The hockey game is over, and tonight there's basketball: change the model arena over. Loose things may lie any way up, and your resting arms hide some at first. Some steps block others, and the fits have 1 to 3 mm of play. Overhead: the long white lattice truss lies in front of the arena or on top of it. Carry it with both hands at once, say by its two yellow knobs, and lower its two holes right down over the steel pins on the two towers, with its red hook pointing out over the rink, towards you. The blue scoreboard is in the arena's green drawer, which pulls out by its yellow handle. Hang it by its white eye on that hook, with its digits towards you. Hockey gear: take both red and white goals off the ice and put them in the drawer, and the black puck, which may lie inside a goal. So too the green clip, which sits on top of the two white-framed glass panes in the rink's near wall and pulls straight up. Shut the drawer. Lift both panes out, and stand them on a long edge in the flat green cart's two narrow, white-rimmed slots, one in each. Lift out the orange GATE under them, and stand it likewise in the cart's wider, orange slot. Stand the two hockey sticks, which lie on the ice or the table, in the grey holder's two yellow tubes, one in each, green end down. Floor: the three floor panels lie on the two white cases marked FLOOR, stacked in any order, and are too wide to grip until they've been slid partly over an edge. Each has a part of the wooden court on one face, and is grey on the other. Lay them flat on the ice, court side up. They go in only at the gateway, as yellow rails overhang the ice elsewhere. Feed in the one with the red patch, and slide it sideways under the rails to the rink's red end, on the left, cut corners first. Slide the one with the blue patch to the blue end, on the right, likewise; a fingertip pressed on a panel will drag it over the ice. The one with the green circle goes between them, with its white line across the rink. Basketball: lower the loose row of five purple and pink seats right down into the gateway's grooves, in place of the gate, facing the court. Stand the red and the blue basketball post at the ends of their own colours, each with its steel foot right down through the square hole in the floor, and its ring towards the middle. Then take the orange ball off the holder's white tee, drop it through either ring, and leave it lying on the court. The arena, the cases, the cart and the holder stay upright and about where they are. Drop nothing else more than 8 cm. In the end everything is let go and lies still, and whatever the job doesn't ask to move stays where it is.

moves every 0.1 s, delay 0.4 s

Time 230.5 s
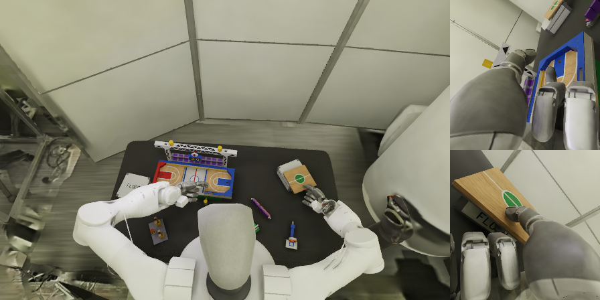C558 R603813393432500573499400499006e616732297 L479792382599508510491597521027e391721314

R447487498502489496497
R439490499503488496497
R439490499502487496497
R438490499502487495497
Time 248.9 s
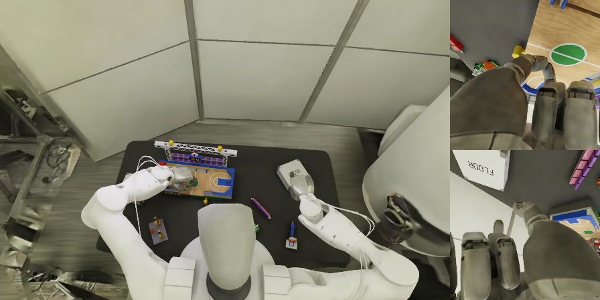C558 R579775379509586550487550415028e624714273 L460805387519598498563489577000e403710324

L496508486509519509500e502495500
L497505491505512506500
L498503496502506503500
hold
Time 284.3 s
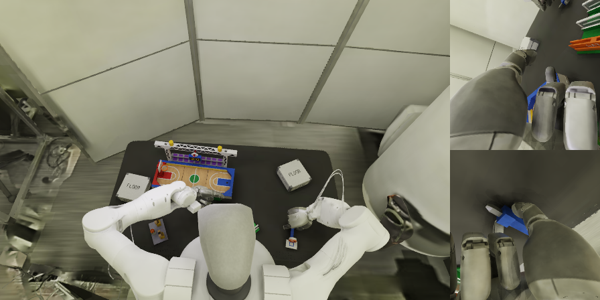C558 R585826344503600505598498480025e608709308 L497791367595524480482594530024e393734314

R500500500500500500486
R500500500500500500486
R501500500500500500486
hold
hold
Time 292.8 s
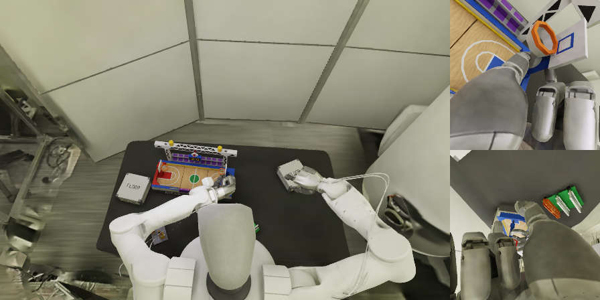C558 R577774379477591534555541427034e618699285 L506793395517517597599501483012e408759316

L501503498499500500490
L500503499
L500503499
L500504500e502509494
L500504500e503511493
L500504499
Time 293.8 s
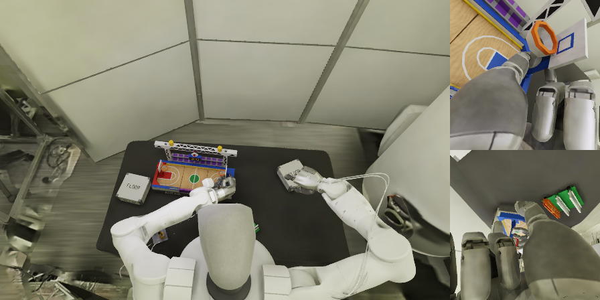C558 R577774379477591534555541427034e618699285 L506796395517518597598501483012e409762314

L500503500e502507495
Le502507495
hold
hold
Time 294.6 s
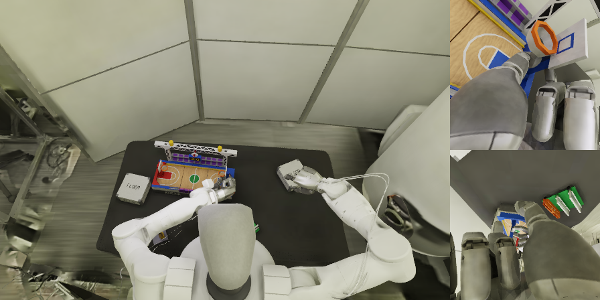C558 R577774379477591534555541427034e618699285 L506798395517518597599501483012e410764313

L500507499
L500505500
L501503500
hold
hold
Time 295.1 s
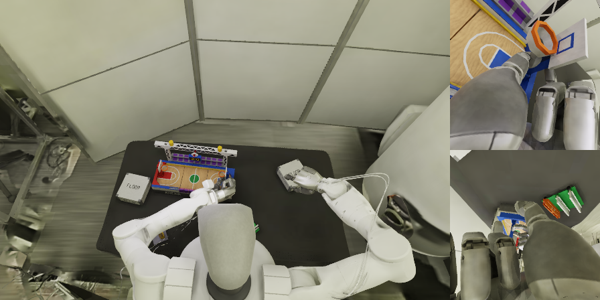C558 R577774379477591534555541427034e618699285 L506799395517518597599501483012e410765313

hold
hold
L500500500499500500526
L500500500499500500526
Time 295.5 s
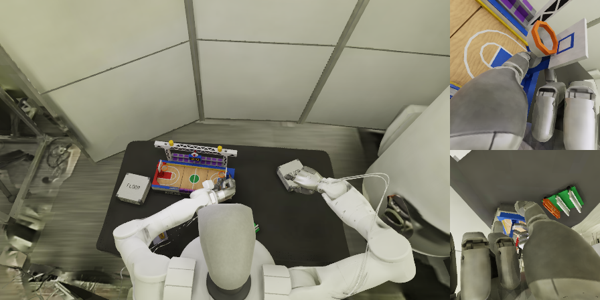C558 R577774379477591534555541427034e618699285 L506801395517519597599501483012e410765313

L500499500500500500519
hold
hold
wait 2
L497498491
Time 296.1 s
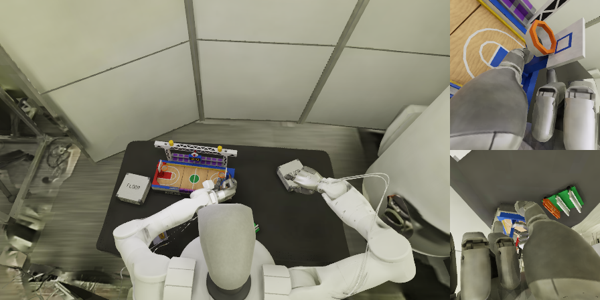C558 R577774379477591534555541427034e618699285 L506801395517519597598501483033e410765312

L496497482
L496493470
L496488462
L494471477501501501500
L493455494502501503500
L472458504511502512500
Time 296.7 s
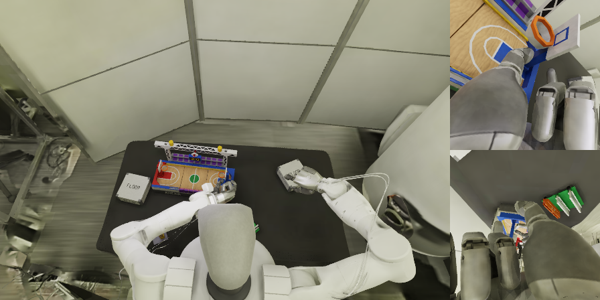C558 R577774379477591534555541427034e618699285 L505799389517519597599500483033e407764311

L452469508519504521500e467467487
L442482507521505527500
L440490505522506529500
L441497502521507529500
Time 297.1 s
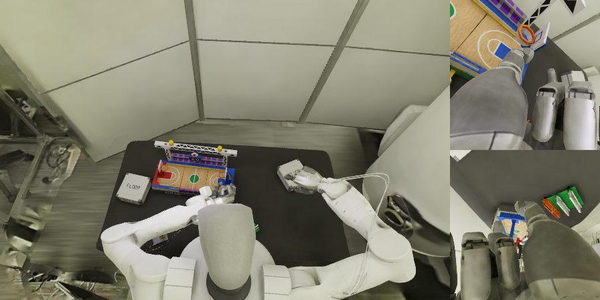C558 R577774379477591534555541427034e618699285 L504787381517518597598503482033e402761308

L443499500520507530500
L445501497519508531500
L447503495518509531500
L449505493517509531500
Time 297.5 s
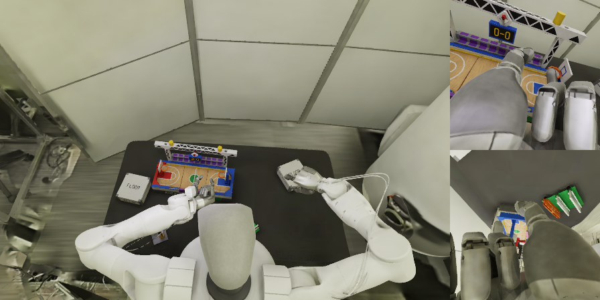C558 R577774379477591534555541427034e618699285 L478778383525493597585550482033e386744299

L451506492516509532500
L454508490515509532500
L456509488515510532500
L460509486515511532500
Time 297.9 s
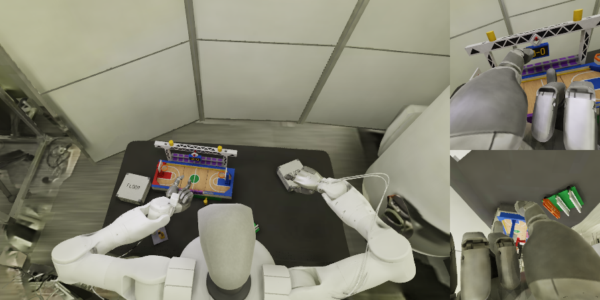C558 R577774379477591534555541427034e618699285 L454778381544482588550586493033e379730286

L463509485514511532500
L466510483514511532500
L468511482514512531500
L472512480513513531500
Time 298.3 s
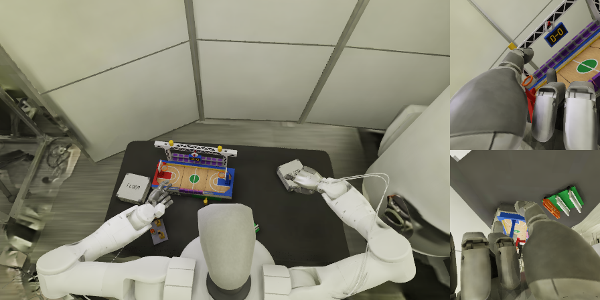C558 R577774379477591534555541427034e618699285 L435781377564490576503599511033e377719277

L475512478512514532500
L478513476512515531500
L481514474513515530500
L485516471512517530500
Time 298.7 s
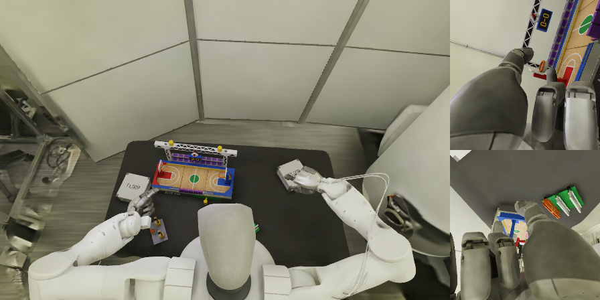C558 R577774379477591534555541427034e618699285 L422784371576507564465588532033e377712272

L487517469511518530500e501494492
L490520466511519529500e501497492
L494522465511520528500
L497531462509521526500
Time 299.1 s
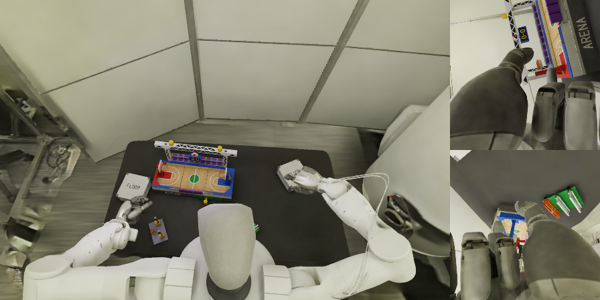C558 R577774379477591534555541427034e618699285 L413790359579538548439551560033e378706269

L498537460508522525500
L500532473505514515500
L500525487502506506500
L500513495500503502500
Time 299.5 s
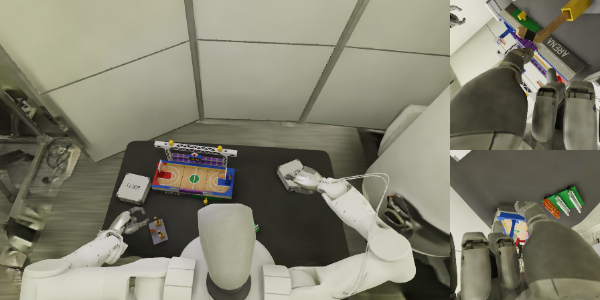C558 R577774379477591534555541427034e618699285 L410797346570562535444517581033e378704267

L500504498
hold
hold
hold
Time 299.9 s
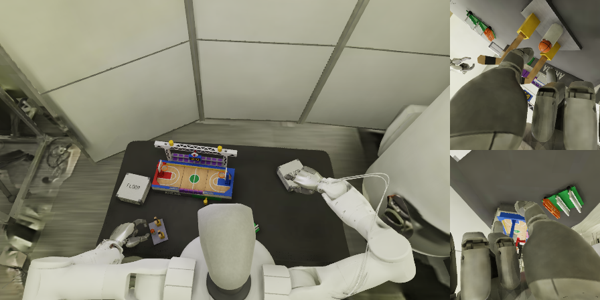C558 R577774379477591534555541427034e618699285 L410811334560576526461499592033e377708271

L504504502501499501500
L508509503
L511513503
L512515504
L508510503
L504504502
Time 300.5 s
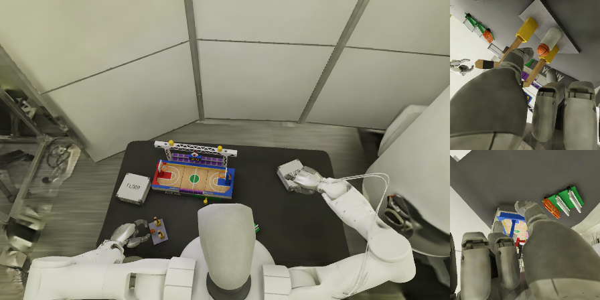C558 R577774379477591534555541427034e618699285 L411813335559576526461498592033e377710272

hold
hold
hold
hold
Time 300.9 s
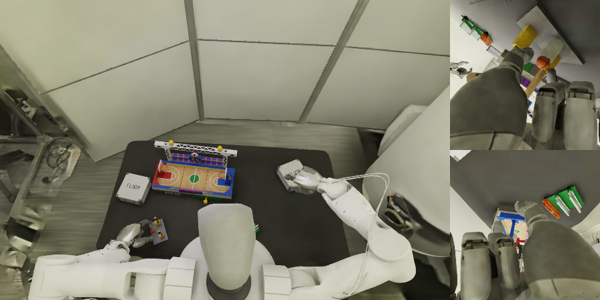C558 R577774379477591534555541427034e618699285 L415817336559576526461498592033e377715274

L500500500501500500465
L500500500501500500465
L500500499500500500487
L499500500499500500487
L499500500499500500487
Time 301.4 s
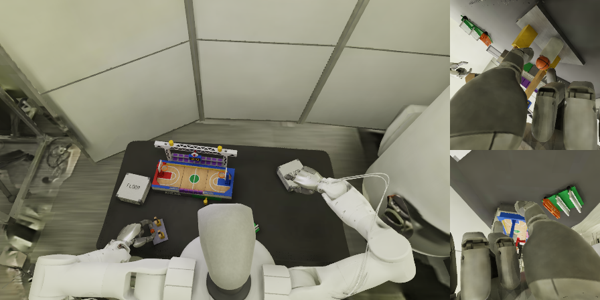C558 R577774379477591534555541427034e618699285 L415817336559576526461498592033e377715274

hold
hold
hold
hold
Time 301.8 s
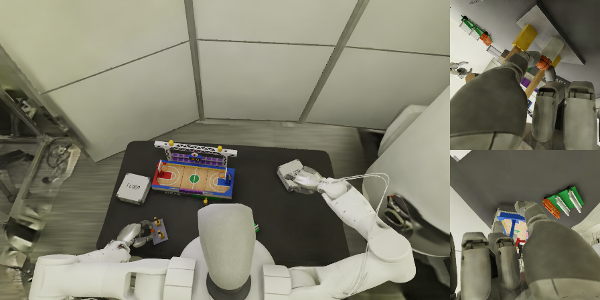C558 R577774379477591534555541427034e618699285 L415817336559576527461498592016e377715274

L500494500
L500487500
L500476500
L500468500
L499461500
L499456500
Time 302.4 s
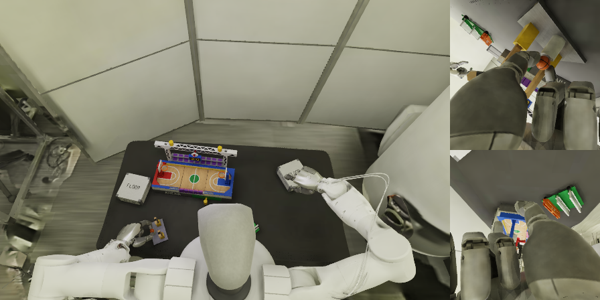C558 R577774379477591534555541427034e618699285 L415816336559576526461498592016e377713273

L507462521501505500490
L515471542501509501490e498506492
L525479549501511501490e493523502
L531484551501511500490
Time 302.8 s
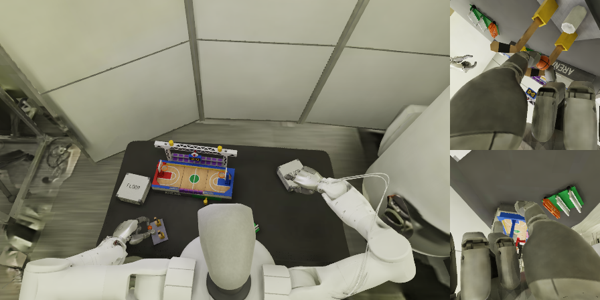C558 R577774379477591534555541427034e618699285 L415801336559576526461499592016e379703268

L539488546500510499490
L545490542500510499490
L549492537500509500490
L552493534501508500490
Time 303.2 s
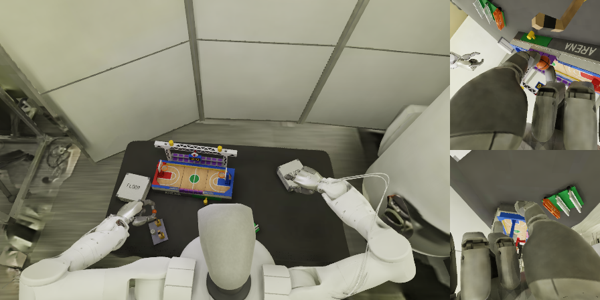C558 R577774379477591534555541427034e618699285 L423790353561577519473498596016e379704267

L554494531501508499490
L556495529500507499490
L557495528500506500490
L558495526500506500490
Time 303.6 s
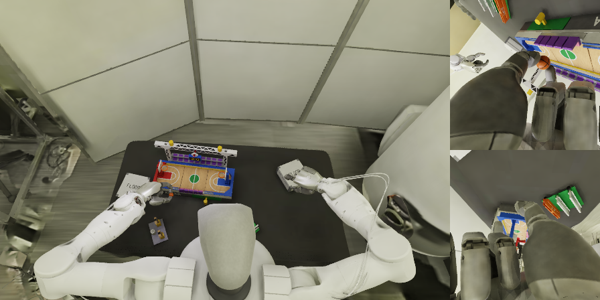C558 R577774379477591534555541427034e618699285 L442786371563577510487498599016e377720279

L558497525500507499490
L558497524501507499490
L558498523501506499490
L558500522500505499490
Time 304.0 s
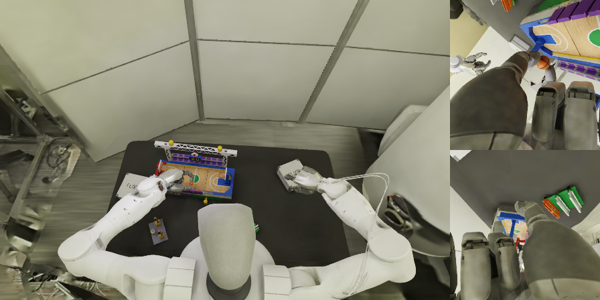C558 R577774379477591534555541427034e618699285 L465784384563577504496498600016e383737295

L541501514500504500490
L524502507
L510502504
L503500501
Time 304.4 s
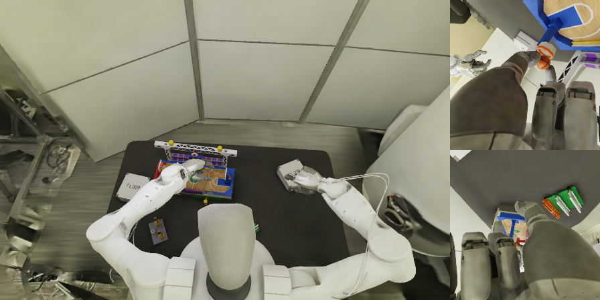C558 R577774379477591534555541427034e618699285 L488784395564577499505498600016e396748312

hold
hold
hold
L501502500
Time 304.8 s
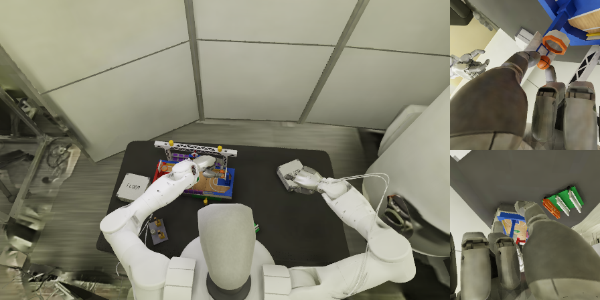C558 R577774379477591534555541427034e618699285 L497785399564577497507498600016e403750318

L501504500
L501506499
L501508499
L501507500
L501505500
L501502500
hold
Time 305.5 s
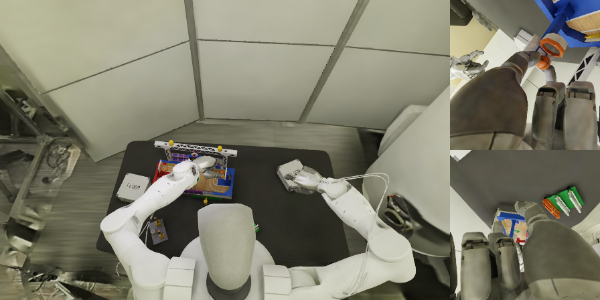C558 R577774379477591534555541427034e618699285 L497786399564577497507498600016e404751318

hold
hold
L500500500500501500523
L500500500500501500523
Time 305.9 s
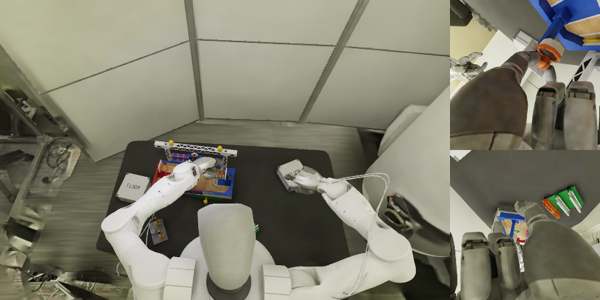C558 R577774379477591534555541427034e618699285 L498788399564577497507498600016e404751318

L500500499500500500517
hold
hold
hold
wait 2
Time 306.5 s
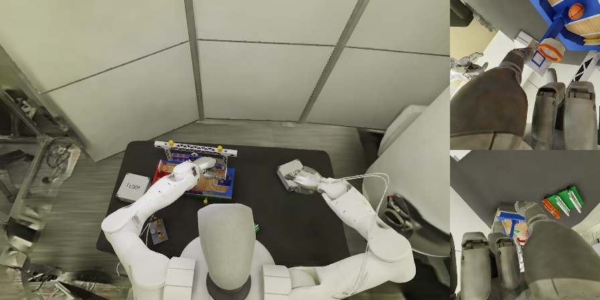C558 R577774379477591534555541427034e618699285 L498788399564577497508498600033e404751318

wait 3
L494493501
L488486502
L469484499502497503500
L453485495504495507500
L442491493506494510500
L438495491508493511500
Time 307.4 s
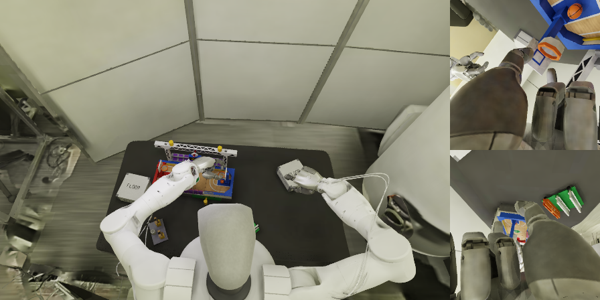C558 R577774379477591534555541427034e618699285 L496786399564577497508498600033e402750317

L436496490508492511500
L436496490508493512500
L436496490508493512500
L436496489508492511500
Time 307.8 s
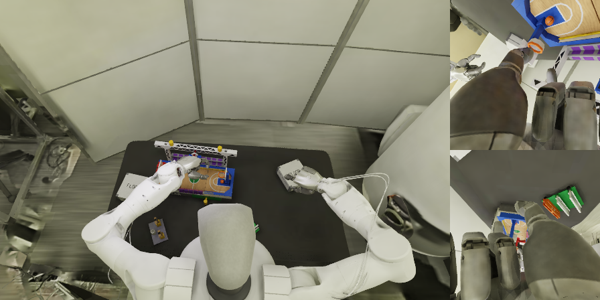C558 R577774379477591534555541427034e618699285 L476781396555583507501491600033e391742308

L436496489508492511500
L436496489508493512500
L437496489508493512500
L437496489507493512500
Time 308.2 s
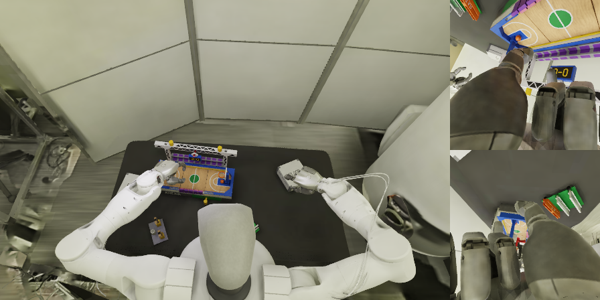C558 R577774379477591534555541427034e618699285 L449779391538590522493479597033e380731292

L437496489507493512500
L437496489508493511500
L438496488508493511500
L439496488507493511500
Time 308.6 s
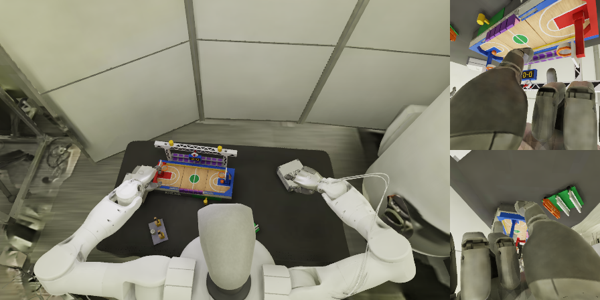C558 R577774379477591534555541427034e618699285 L422777385519591536487466593033e377718277

L455497492505494508500
L471499495503496505500
L486500498502499503500
L496500499e499504497
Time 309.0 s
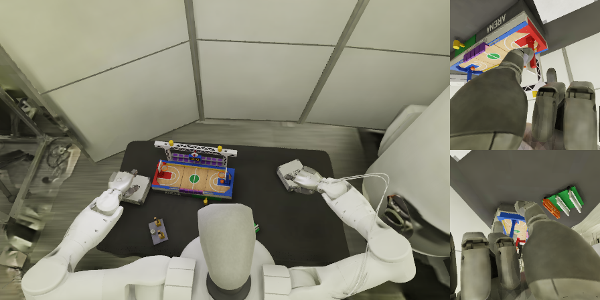C558 R577774379477591534555541427034e618699285 L396775380499588548485453587033e377709267

Le499504497
hold
hold
hold
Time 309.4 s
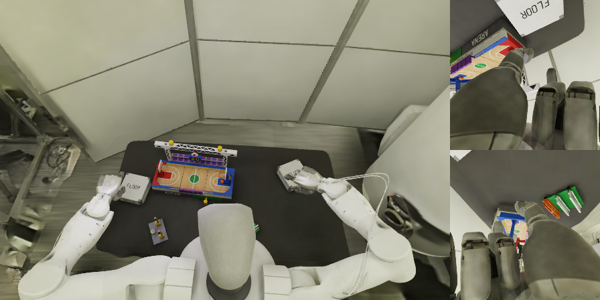C558 R577774379477591534555541427034e618699285 L385774378491585551485448584034e378706264

hold
hold
hold
hold
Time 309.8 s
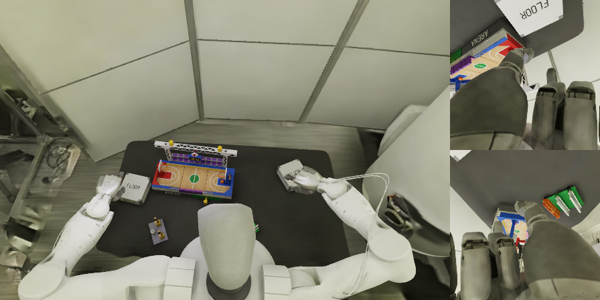C558 R577774379477591534555541427034e618699285 L385774378491585551485448584034e378707263

hold
hold
hold
hold
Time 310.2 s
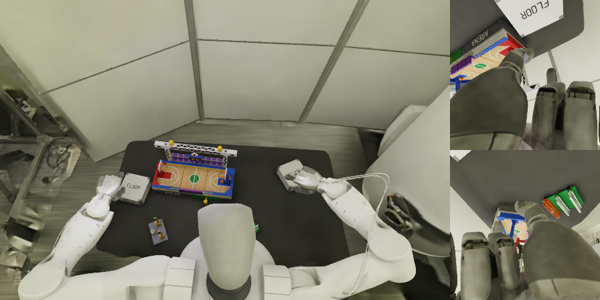C558 R577774379477591534555541427034e618699285 L385775378491585551485448584034e378707263

hold
hold
hold
hold
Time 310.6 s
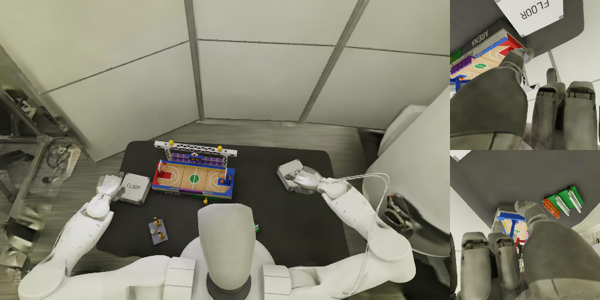C558 R577774379477591534555541427034e618699285 L385775378491585551485448584034e378707263

done
